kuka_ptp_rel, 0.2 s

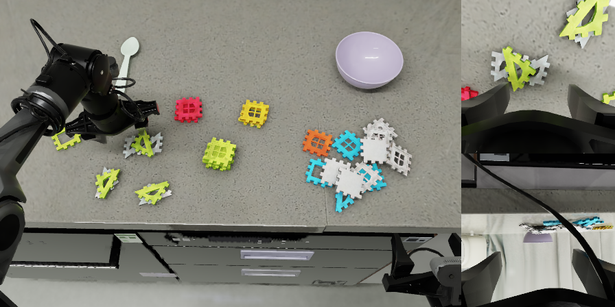R joints 1 -1 1 1 27 0, 169 -296 66, 92 10 -38, -9 100 3, 85. L joints -12 107 -84 2 68 -27, 376 230 55, 14 -3 -99, -24 97 -6, 66. Camera 4 -5 715, 45 4 -89, 2 -100 -3

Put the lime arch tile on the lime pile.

L: PTP_REL {A1 7.60, A2 0.81, A3 -0.81, A4 0.65, A5 -0.21, A6 -1.49}
L: GRIP(66.0)
